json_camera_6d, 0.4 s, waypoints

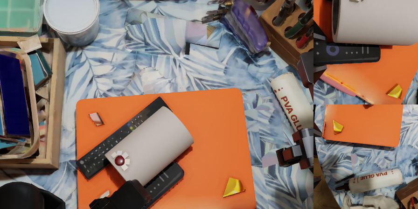R 245 83 774, 0 25 97, 98 -18 5, 62. L -49 200 898, 39 -10 92, 65 73 -20, 40. Camera 998, 0 -25 -97
{"right": {"position": [0.245, 0.083, 0.774], "rotation": [-0.185, -0.952, 0.243, 0.983, -0.179, 0.047], "gripper": 0.062}, "left": {"position": [-0.049, 0.200, 0.898], "rotation": [0.653, -0.671, -0.351, 0.650, 0.734, -0.196], "gripper": 0.040}}

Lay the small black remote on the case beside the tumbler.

{"right": {"position": [0.245, 0.083, 0.774], "rotation": [-0.185, -0.952, 0.243, 0.983, -0.179, 0.047], "gripper": 0.062}, "left": {"position": [-0.055, 0.194, 0.900], "rotation": [0.657, -0.670, -0.345, 0.650, 0.736, -0.190], "gripper": 0.050}}
